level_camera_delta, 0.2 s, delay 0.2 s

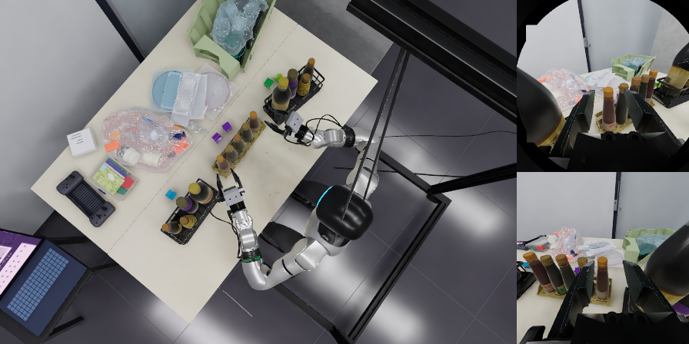R 36 1213 383, -87 9 48, 48 0 88, 41. L -116 1216 188, -37 5 93, 93 1 37, 43. Camera 1410, 0 99 16, 100 0 0

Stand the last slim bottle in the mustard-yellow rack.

R500500500500500500502 L500498496499501499501
